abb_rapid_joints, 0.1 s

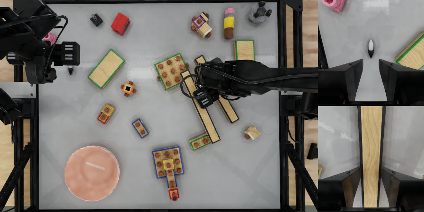R joints -13 98 48 -40 0 47, 59 -201 13, 0 0 -100, -49 87 0, 31. L joints 44 79 50 -61 -1 135, 148 305 99, 1 0 -100, -3 -100 0, 23. Camera -5 -6 716, 1 1 -100, -1 -100 -1
T_ROB_R: MoveAbsJ [-12.7,97.5,48.4,-39.7,-0.1,47.2], vmax, fine, tool0;
T_ROB_R: g_MoveTo 31.2;
T_ROB_L: MoveAbsJ [43.9,78.9,49.9,-61.3,-1.0,134.8], vmax, fine, tool0;
T_ROB_L: g_MoveTo 23.4;

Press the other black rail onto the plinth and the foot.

T_ROB_R: MoveAbsJ [-12.6,98.0,48.7,-40.0,0.0,47.2], vmax, fine, tool0;
T_ROB_R: g_MoveTo 0.1;
T_ROB_L: g_MoveTo 24.3;
